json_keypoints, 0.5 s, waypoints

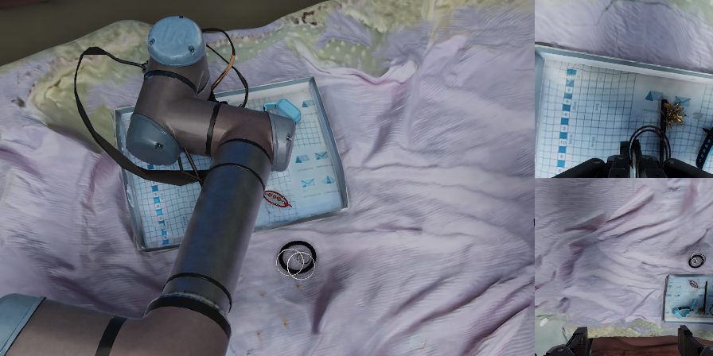R 375 -333 456, 48 2 -88, 0 100 2, 88. L 720 90 95, -5 0 -100, 15 -99 0, 6. Camera 126 94 1396, 36 -8 -93, -21 -98 0
{"right": {"points": [317.4, -335.6, 560.8, 375.4, -387.0, 454.5, 375.5, -279.5, 457.0]}, "left": {"points": [725.8, 90.2, 214.5, 722.2, 76.7, 94.6, 718.3, 102.5, 94.6]}}

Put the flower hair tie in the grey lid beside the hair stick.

{"left": {"points": [767.3, 116.7, 208.2, 764.5, 104.6, 88.4, 763.0, 124.8, 88.1]}}
